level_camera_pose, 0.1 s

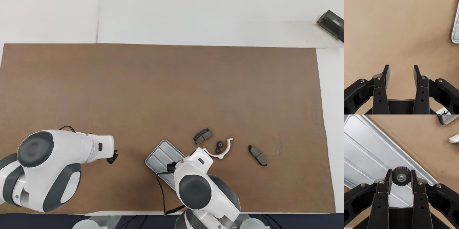R 62 701 -116, 1 100 1, 100 -1 2, 32. L -237 665 -50, 7 99 -7, 75 -10 -65, 45. Camera 764, 2 99 13, 100 -2 0
R516675221501600501600499502032 L441666237507599493575490435045

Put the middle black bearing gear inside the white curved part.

R522673222500600500597500526000 L441666237507599493575490435044
